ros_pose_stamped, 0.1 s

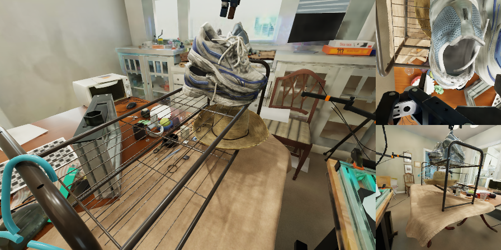R 606 -125 566, 14 4 -99, -4 100 3, 88. Camera 379 518 532, 45 -73 -52, -85 -52 -2
pose: {position: {x: 0.6061, y: -0.1245, z: 0.5657}, orientation: {x: -0.021, y: 0.997, z: 0.018, w: 0.071}}
gripper: {position: 0.0882}

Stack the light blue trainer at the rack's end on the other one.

pose: {position: {x: 0.5974, y: -0.1272, z: 0.5728}, orientation: {x: -0.029, y: 0.997, z: 0.020, w: 0.074}}
